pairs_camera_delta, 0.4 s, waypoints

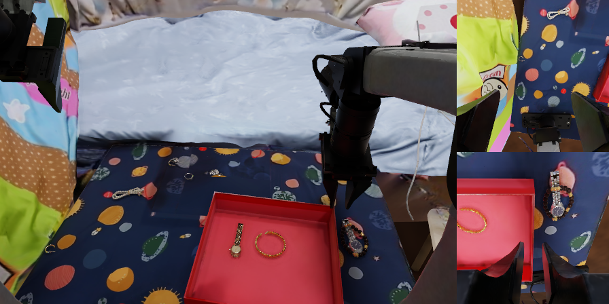R 197 84 614, 6 70 71, 99 7 -14, 22. L -285 -72 482, -3 38 93, 100 1 3, 87. Camera 549, 0 -79 -61

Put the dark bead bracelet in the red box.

R: position x=+56 y=+16 z=+7 rotation rx=-5.2 ry=-3.9 rz=-0.2 grip=-1 | L: position x=+0 y=+0 z=+0
